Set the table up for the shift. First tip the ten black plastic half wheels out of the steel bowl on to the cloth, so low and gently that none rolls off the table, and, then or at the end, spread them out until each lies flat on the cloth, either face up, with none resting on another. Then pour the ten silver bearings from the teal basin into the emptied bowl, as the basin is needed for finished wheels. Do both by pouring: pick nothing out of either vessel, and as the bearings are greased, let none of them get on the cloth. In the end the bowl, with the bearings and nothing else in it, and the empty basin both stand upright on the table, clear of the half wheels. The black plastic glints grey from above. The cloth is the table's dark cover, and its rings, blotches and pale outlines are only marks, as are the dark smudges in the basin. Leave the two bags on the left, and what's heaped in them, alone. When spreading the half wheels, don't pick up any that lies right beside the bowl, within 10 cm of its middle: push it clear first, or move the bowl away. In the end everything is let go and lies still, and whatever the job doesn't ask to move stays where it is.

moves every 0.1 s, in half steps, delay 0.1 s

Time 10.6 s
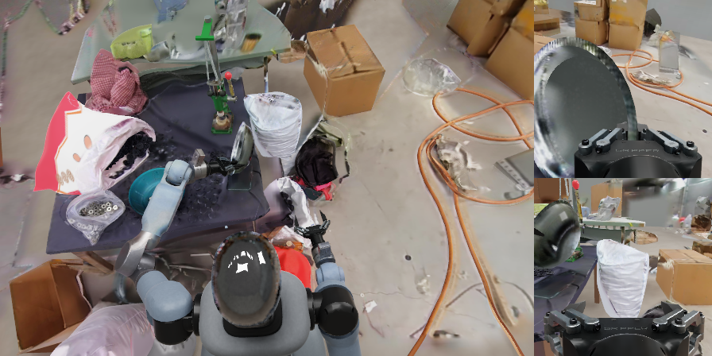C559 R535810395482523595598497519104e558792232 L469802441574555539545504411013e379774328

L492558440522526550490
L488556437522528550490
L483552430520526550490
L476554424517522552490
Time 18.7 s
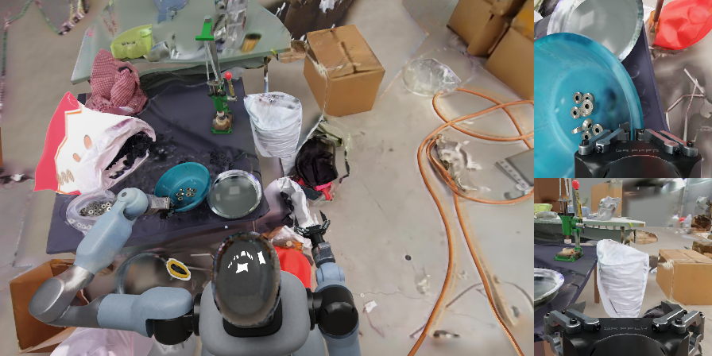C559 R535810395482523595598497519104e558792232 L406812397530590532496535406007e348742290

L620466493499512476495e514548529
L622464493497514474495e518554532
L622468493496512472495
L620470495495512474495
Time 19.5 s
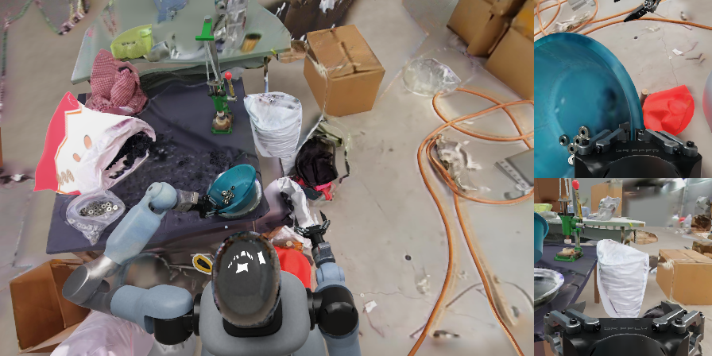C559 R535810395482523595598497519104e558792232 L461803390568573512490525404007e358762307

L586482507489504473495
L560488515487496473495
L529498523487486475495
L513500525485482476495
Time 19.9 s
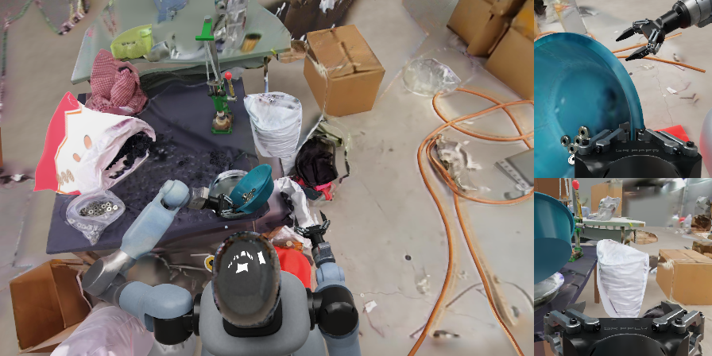C559 R535810395482523595598497519104e558792232 L472801391579561507495517402007e364769310

L501498526485482476495
L501492526485482476495
L497486525487482475495
L495482525487482477495
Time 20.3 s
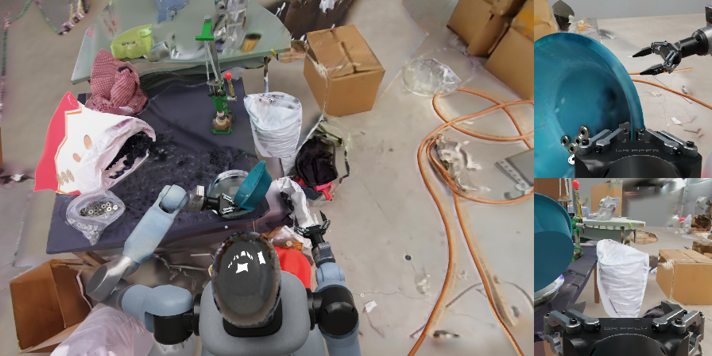C559 R535810395482523595598497519104e558792232 L473801394587547510509504401007e365774307

L491480523487484479495
L491478523487484479495
L489480524489484479495
L488482520490486481495
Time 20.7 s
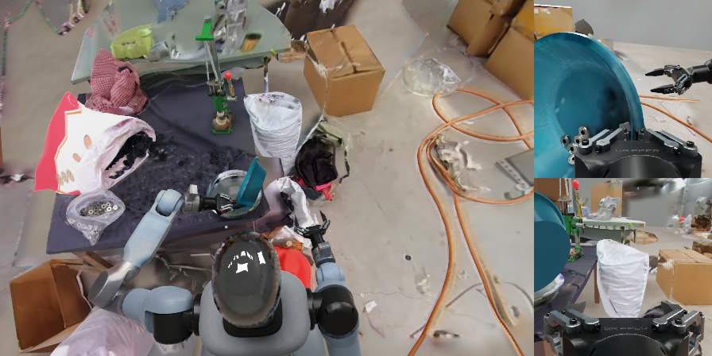C559 R535810395482523595598497519104e558792232 L472798397593534516520490403007e367778302

L486482518492488483495
L484480518494488483495
L482480518494488483495
L482480516494490483495
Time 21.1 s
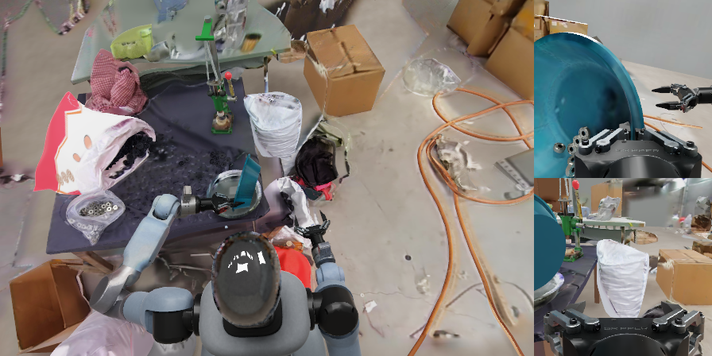C559 R535810395482523595598497519104e558792232 L470796399595524521526481405007e368780299

L482480516494490483495
L482482516494490483495
L480482517494490481495
L476480517494488481495
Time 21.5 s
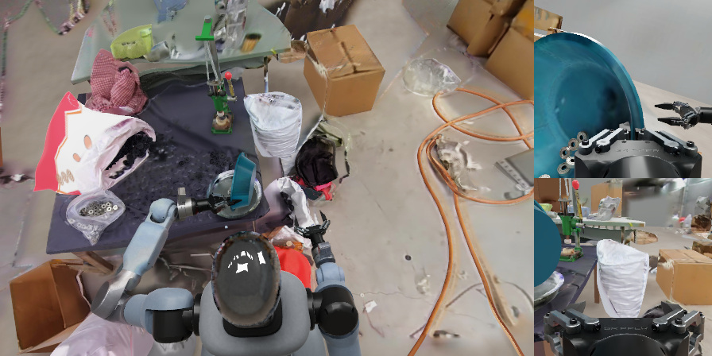C559 R535810395482523595598497519104e558792232 L467793401596513526528471409007e369782295

L472480516491488479495
L470482514491488477495
L470486514491488477495
L469488512489488479495
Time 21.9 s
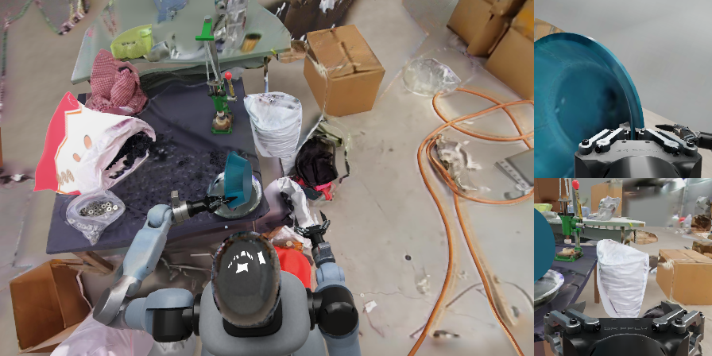C559 R535810395482523595598497519104e558792232 L462790403595499532529459414007e370785291

L475490509494490485495
L483492508497494490495
L489492507499496494495
L493492507
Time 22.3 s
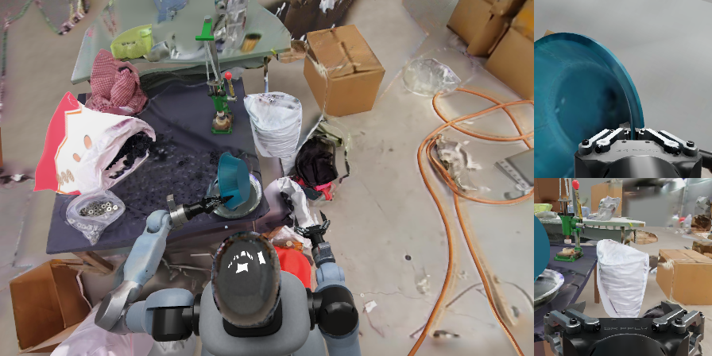C559 R535810395482523595598497519104e558792232 L460790403593495535529455416007e371786288

L495494507
L495492507
L495492507
L495492507
L497494504
L498496502
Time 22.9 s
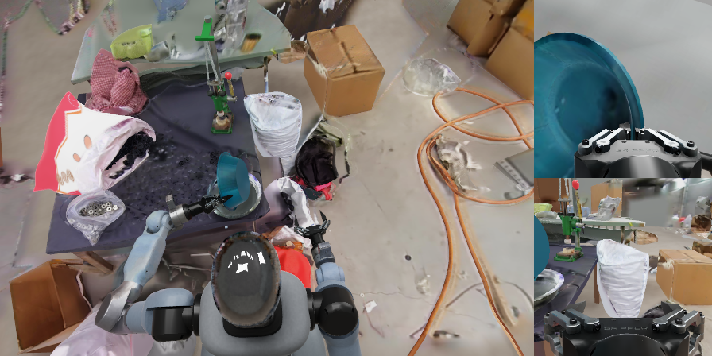C559 R535810395482523595598497519104e558792232 L459789404593494536530455416007e371786288

hold
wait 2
L504492499503502508495
L510486499504506514495
L517474492510510529495
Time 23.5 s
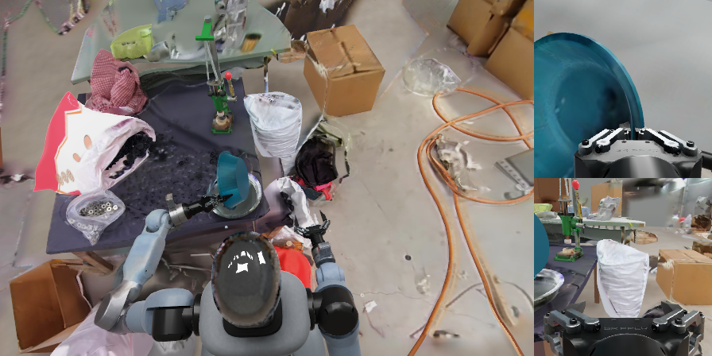C559 R535810395482523595598497519104e558792232 L459788404594498535531458415007e369784290

L523470487513514541495
L504476481516516544495
L483494480518516546495
L453520480516514550495
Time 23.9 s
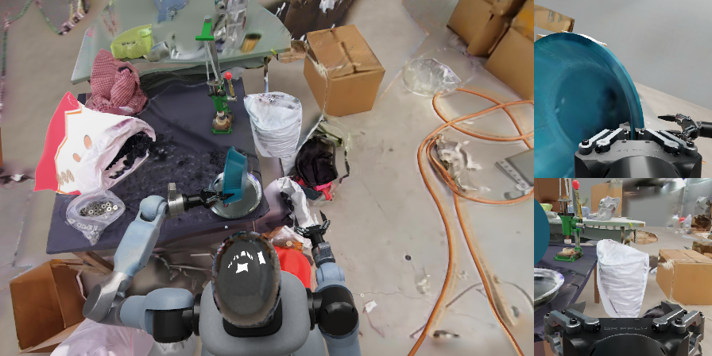C559 R535810395482523595598497519104e558792232 L459785401593525527532477408007e362774294

L435532480518512550495
L419542482518510548495
L417544478516512548495
L409542479516514548495
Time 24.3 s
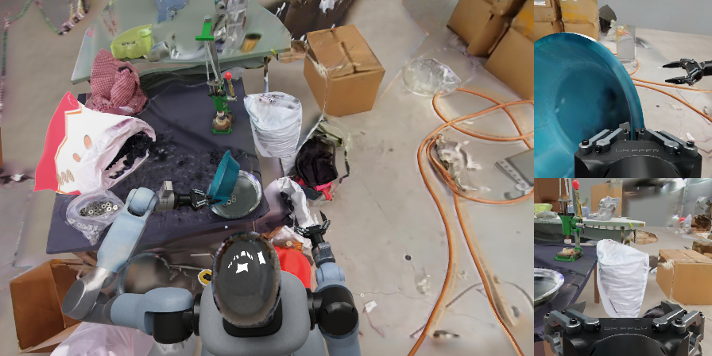C559 R535810395482523595598497519104e558792232 L443793397580554524528502404007e354760293

L405536480518514548495
L396538487518510548495
L394540487516506548495
L388548494512498549495
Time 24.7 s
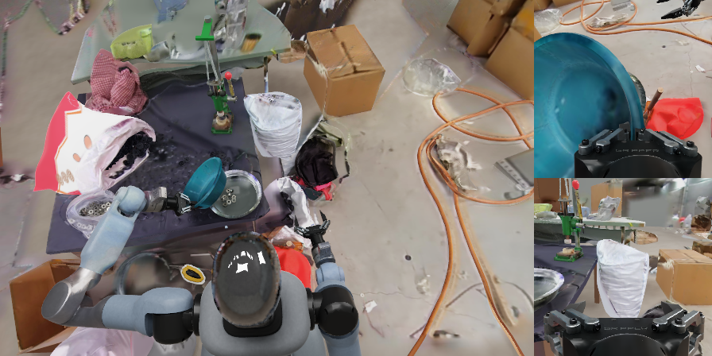C559 R535810395482523595598497519104e558792232 L419802395555578529515525404007e349746288

L387554496510494549495
L385558498508492547495
L385558500506490546495
L385560502506490544495
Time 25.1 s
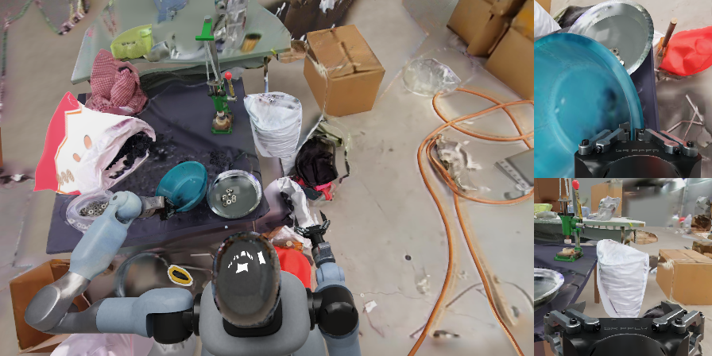C559 R535810395482523595598497519104e558792232 L397811396527589537511536407007e347739283

L388560504505490542495
L393568499502492534495
L403572498501494526495
L417576494500496518495
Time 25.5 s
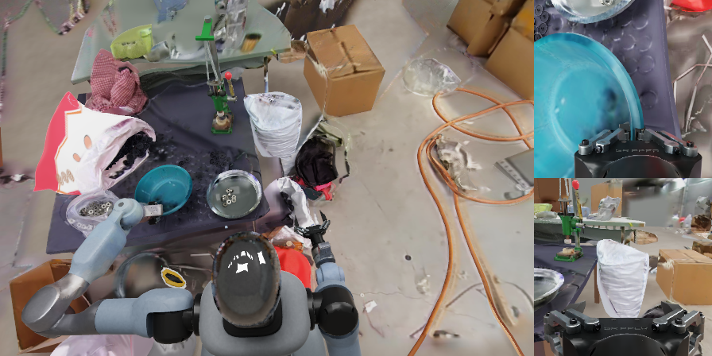C559 R535810395482523595598497519104e558792232 L375824398502591542506542409007e347737282

L436576492499498510495
L461564491499498506495
L475552493
L489532495e504522499
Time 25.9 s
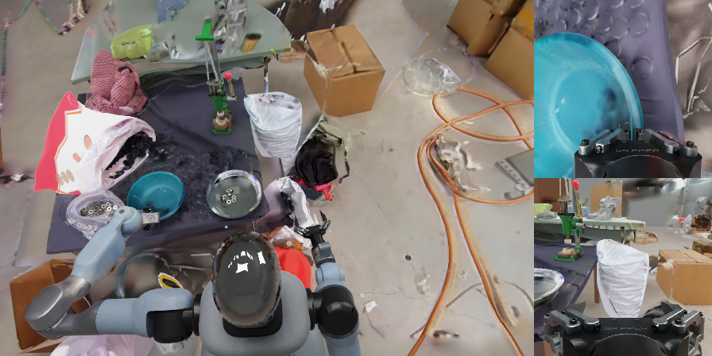C559 R535810395482523595598497519104e558792232 L368836398498590543504543410007e347740282

L491522493e504518498
L494508499500500500540
L494508497498500502540
L494506497498500502536
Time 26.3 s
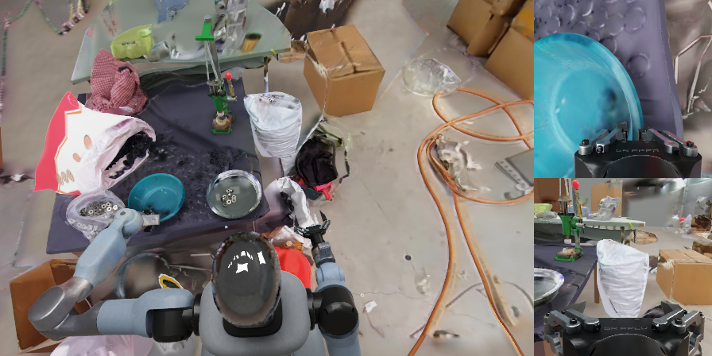C559 R535810395482523595598497519104e558792232 L367838397498591542504542409033e347742282

L496504499500498500517
L496504497500498500506
L493504495
L494502497
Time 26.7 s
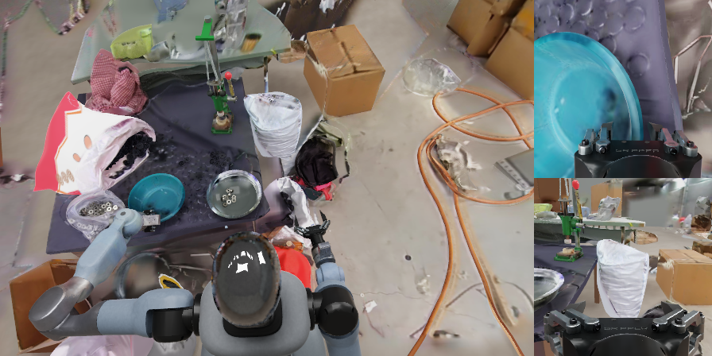C559 R535810395482523595598497519104e558792232 L367838397498591542504542410049e348742282

L496502499
hold
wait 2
L499490494
L500476488
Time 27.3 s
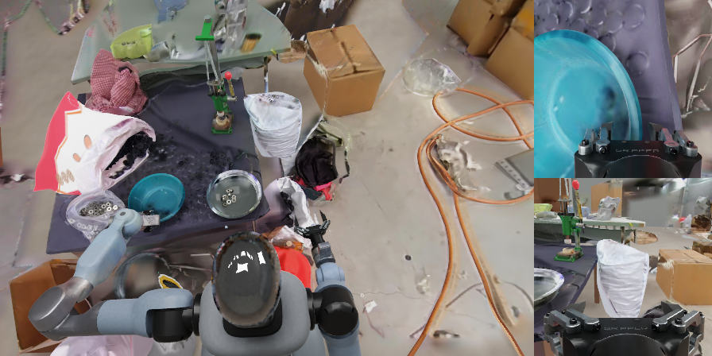C559 R535810395482523595598497519104e558792232 L366837396497591542505542409049e347738281

L503448479
L506428471
L514424482504500498500
L526432495507496493500
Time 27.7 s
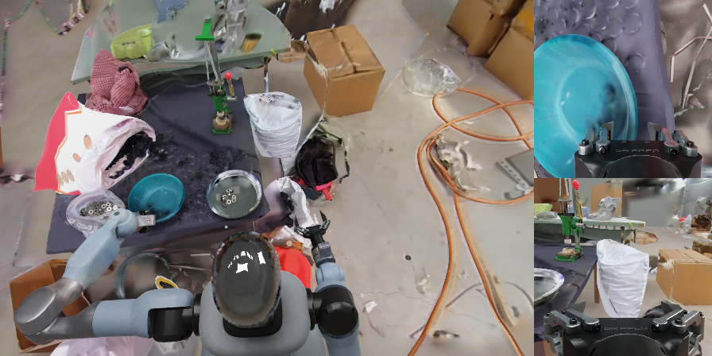C559 R535810395482523595598497519104e558792232 L367825392498590542506543410049e346729278

L547450536518488480500
L563466571526482468500
L576480593531478462500
L576482603535474461500
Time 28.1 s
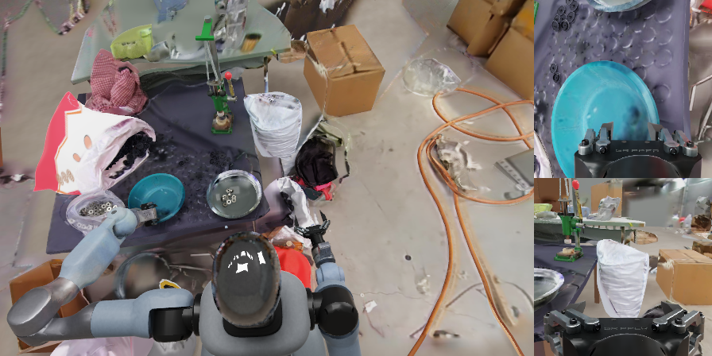C559 R535810395482523595598497519104e558792232 L379818405509581558527554420049e347730279

L577488601531470460490
L575492595523466461490
L570496590513456460493
L563496583503448459500
